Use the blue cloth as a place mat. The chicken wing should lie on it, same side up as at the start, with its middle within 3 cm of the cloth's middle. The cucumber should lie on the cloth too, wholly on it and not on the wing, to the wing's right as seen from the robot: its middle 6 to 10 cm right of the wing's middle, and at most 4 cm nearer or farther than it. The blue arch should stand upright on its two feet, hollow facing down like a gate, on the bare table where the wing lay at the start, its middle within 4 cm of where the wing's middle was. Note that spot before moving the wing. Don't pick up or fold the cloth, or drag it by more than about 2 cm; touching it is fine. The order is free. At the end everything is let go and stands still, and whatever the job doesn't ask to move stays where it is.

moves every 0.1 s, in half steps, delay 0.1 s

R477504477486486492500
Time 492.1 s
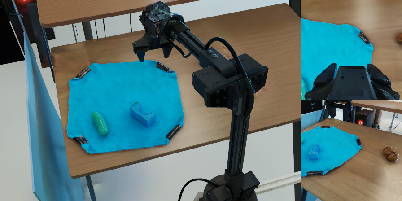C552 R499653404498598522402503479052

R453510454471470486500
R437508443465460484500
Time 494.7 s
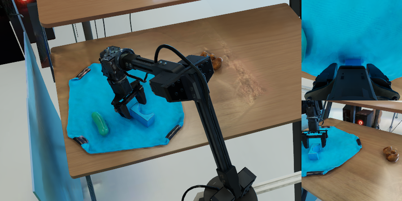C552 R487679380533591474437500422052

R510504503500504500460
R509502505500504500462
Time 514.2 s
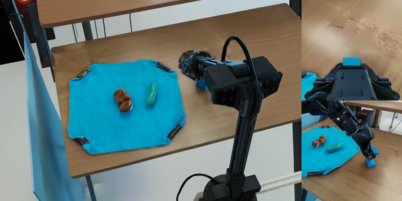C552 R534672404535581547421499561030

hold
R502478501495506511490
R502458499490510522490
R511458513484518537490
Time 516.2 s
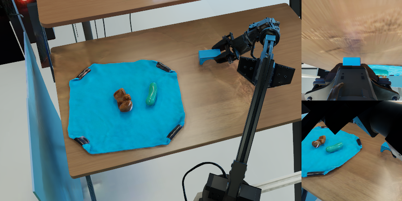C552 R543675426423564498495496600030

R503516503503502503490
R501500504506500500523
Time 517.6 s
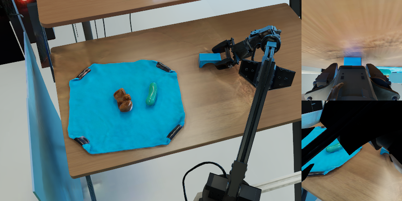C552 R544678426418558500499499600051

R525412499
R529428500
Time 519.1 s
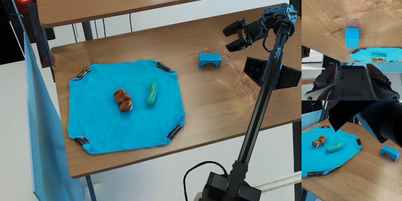C552 R549661426418558500499498600051

hold
hold
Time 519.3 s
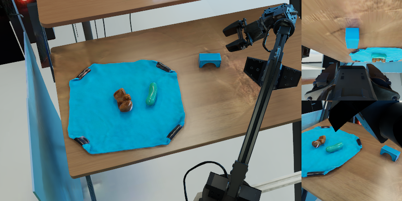C552 R549661426418558500499498600051

hold
hold
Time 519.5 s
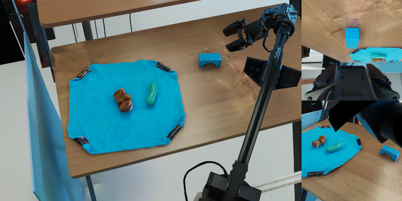C552 R549661426418558500499498600051

done
